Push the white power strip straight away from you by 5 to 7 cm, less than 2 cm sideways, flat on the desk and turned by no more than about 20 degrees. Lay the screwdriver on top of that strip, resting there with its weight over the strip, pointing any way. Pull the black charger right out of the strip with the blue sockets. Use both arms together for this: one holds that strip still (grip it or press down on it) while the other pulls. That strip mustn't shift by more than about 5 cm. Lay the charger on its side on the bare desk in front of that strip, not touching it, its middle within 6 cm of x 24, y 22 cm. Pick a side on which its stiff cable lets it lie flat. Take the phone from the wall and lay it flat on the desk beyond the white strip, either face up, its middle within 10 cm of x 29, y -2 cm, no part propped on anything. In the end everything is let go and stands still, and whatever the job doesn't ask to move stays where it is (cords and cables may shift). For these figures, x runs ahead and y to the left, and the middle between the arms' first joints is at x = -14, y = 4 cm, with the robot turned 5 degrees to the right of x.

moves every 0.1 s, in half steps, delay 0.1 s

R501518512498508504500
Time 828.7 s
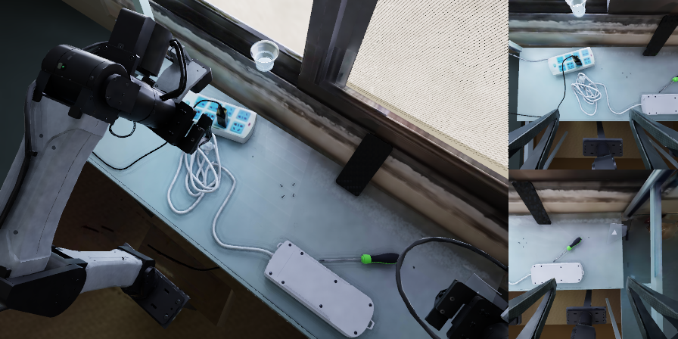C565 R575633253525590535579502439098 L465631335526589536580501440099

R500538524496518508500
R500572546491532516488
R506596561489546522488
R511608572489558522486
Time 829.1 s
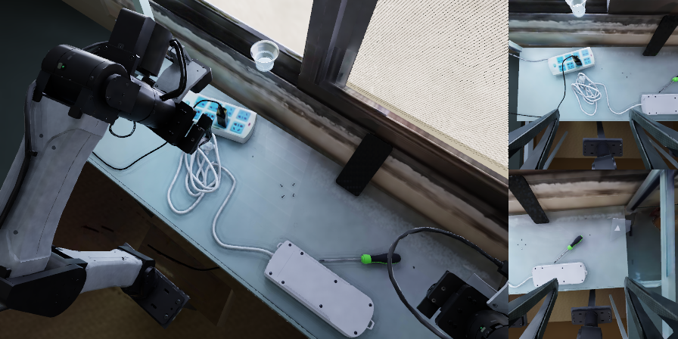C565 R573640257522593530575504434090 L465631335526589536580501440099

R515610575489564522492
R513606574489568520488
R511606572489568520492
R509608572489568520488
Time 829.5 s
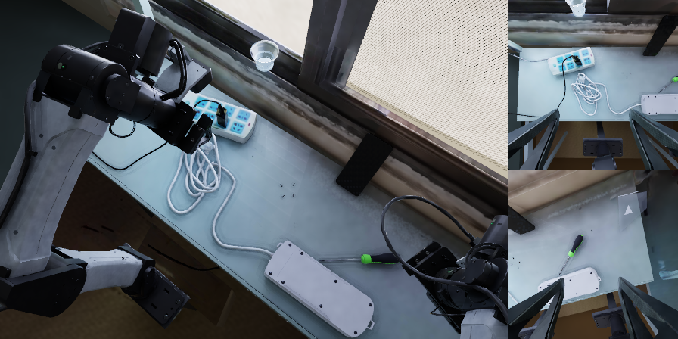C565 R574659269514598516554505416074 L465631335526589536580501440099

R508608570489568520491
R508600570489566520488
R507590573493562517493
R503564561496552512494
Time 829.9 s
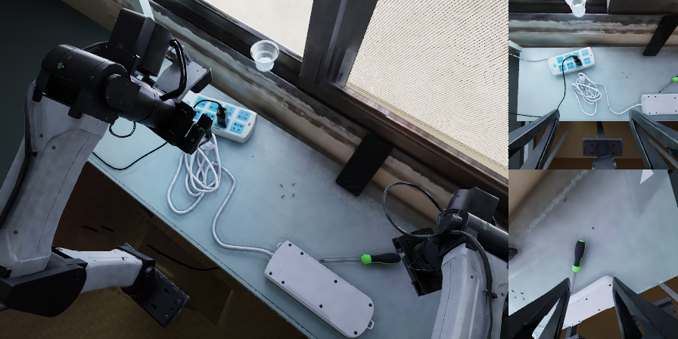C565 R574678279505600502525501403058 L465631335526589536580501440099

R498546546498540511500
R494520526500526507500
R496504515501516504500
R493500507500508503500
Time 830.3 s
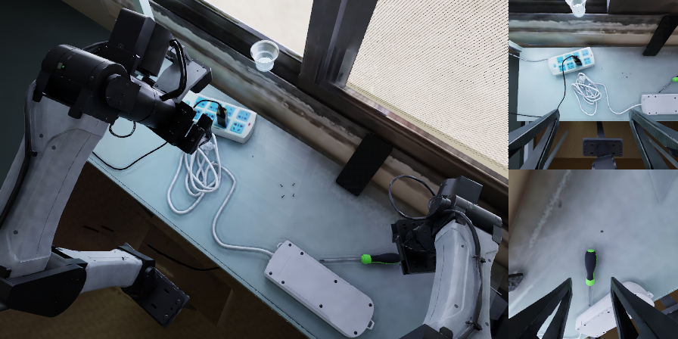C565 R575686286501600501507501400054 L465631335526589536580501440099

R493500505
R494502502
R492502503
R494502502
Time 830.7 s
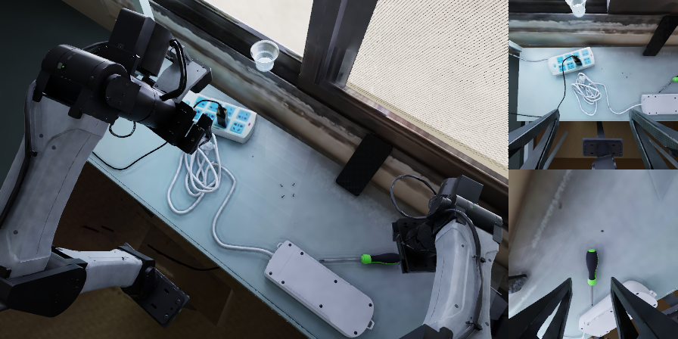C565 R575685286501600502504501400054 L465631335526589536580501440099

R494502502
R492502503
R492502503
R494502502
R494502502
R494502502
R491528501497502502500
R489554498497504502500
R488576496497506502500
R487584495495504503500
R491576501
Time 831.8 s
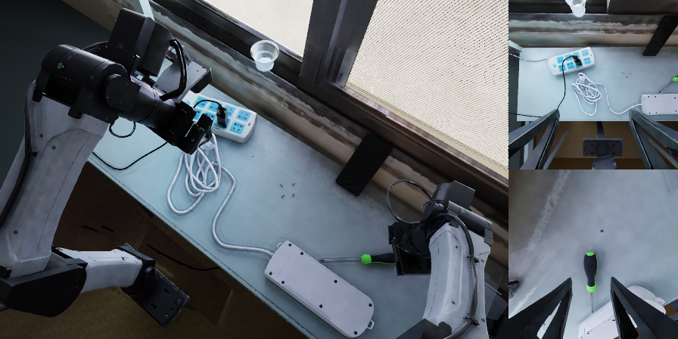C565 R575692286501600501502501400054 L465631335526589536580501440099

R495568506
R495548506
R493530505
R493516500498500501495
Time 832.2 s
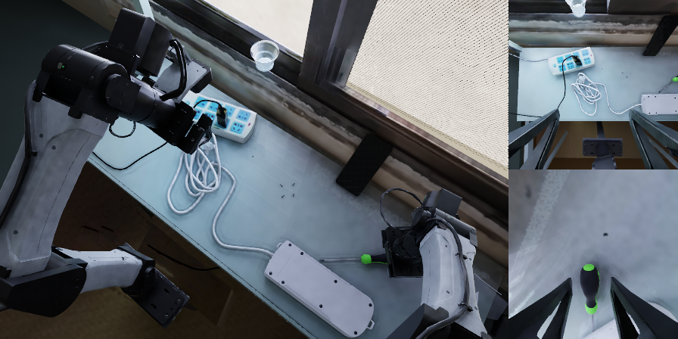C565 R575700286501600502502502400054 L465631335526589536580501440099

R491512497497500502495
R487512492495500503490
R487512492495500503490
R486512490493500505490
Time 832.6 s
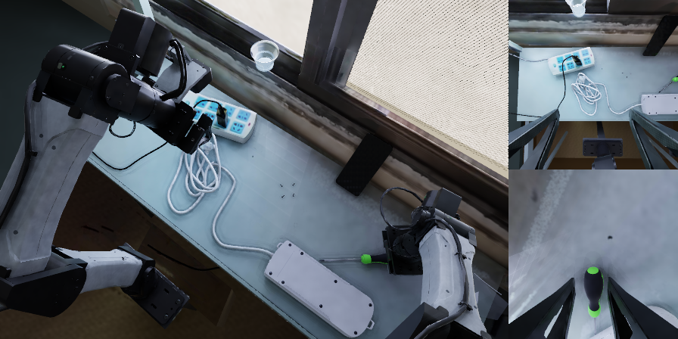C565 R576701287502600503501503400044 L465631335526589536580501440099

R486512490493500505490
R486512490493500505490
R486512490493500505490
R486510490493500505490
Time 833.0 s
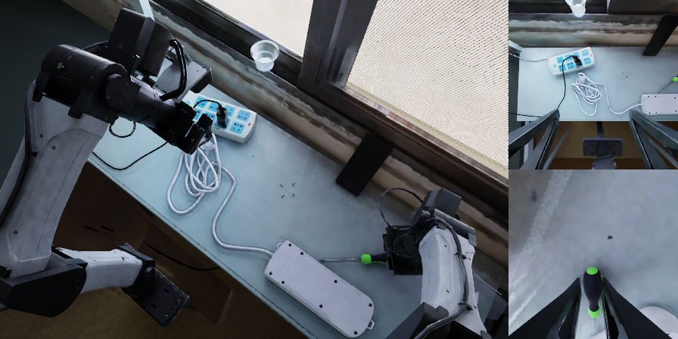C565 R576701287502600503501503400029 L465631335526589536580501440099

R486512490493500505490
R486510490493500505490
R486510490493500505495
R486512490493498505495
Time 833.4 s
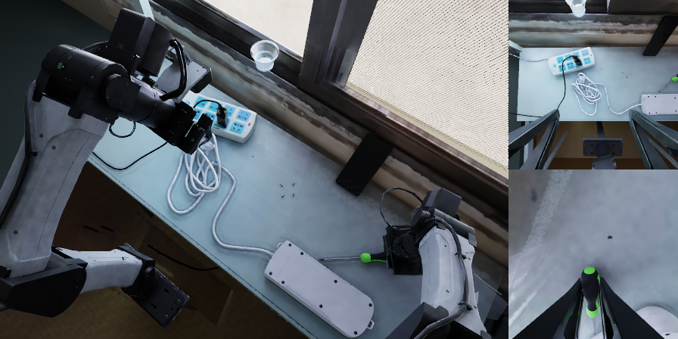C565 R576701287502600503501503400024 L465631335526589536580501440099

R486488490493498505495
R486466490493498505505
R481432484493498505500
R477400482
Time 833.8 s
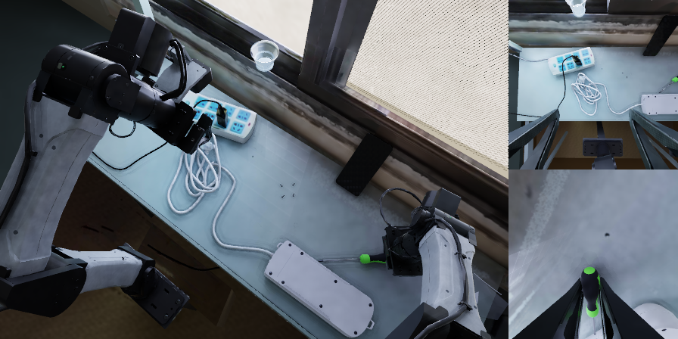C565 R575700286501600501501501400025 L465631335526589536580501440099

R473398475
R467404470
R473430475
R481458484
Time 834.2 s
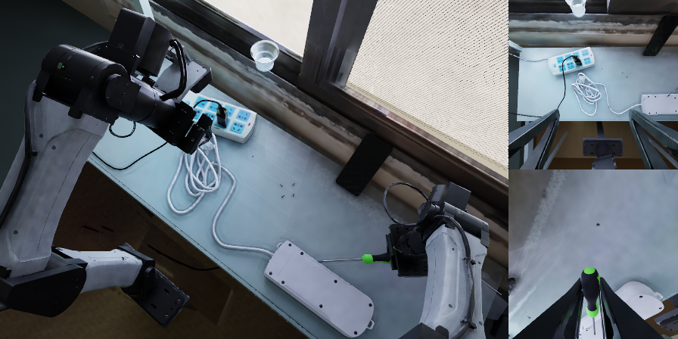C565 R572689284500600500502500400025 L465631335526589536580501440099

R488476489
R493480493
R494480495
R494480495
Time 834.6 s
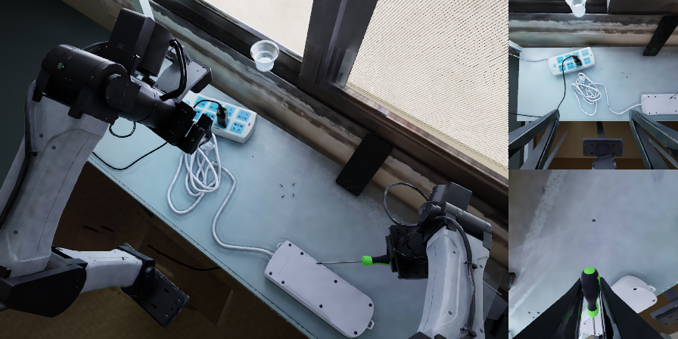C565 R571687283500600500502500400025 L465631335526589536580501440099

R493480497
R493480497
R493480497
R493478497
R493480497
R496480498
R497480500
R497480500
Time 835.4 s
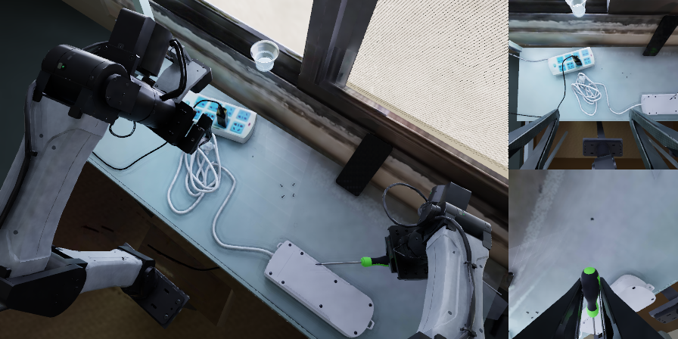C565 R571687282499600499502499400025 L465631335526589536580501440099

R479480480503510498500
R461480461503522498500
R427482427503540498500
R407482409505554497500
R412486412505556497500
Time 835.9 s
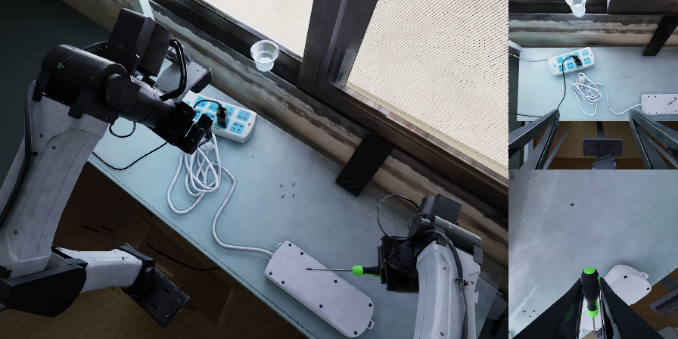C565 R563686274499600498491498400025 L465631335526589536580501440099

R428490428506554498500
R454504454506544498500
R466516465502534499500
R480528482502524499500
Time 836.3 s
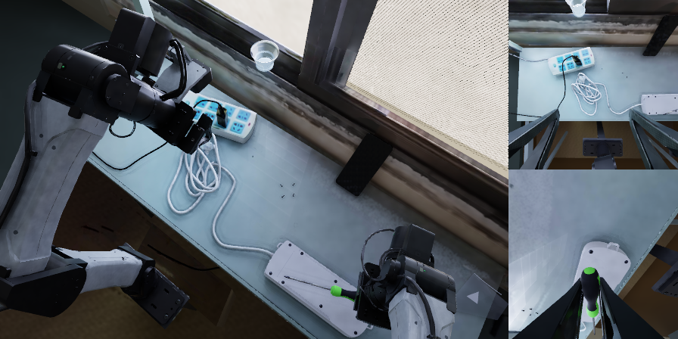C565 R551685262499600499469499405025 L465631335526589536580501440099

R489534491503516498500
R496538498503510498500
R500536503503504498500
R502522506
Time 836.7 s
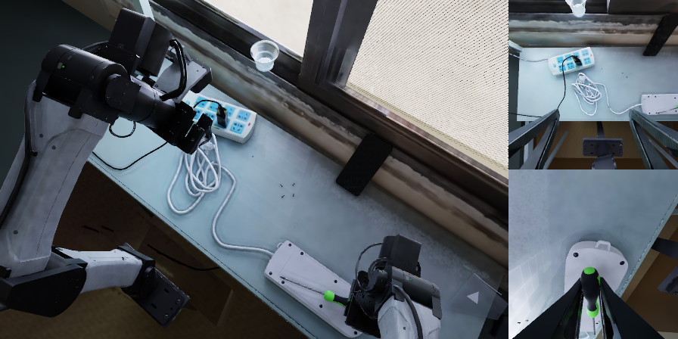C565 R549691259499600499461498408025 L465631335526589536580501440099

R502514503
R500510500502500499525
R499510498500500500525
R499510498500500500515
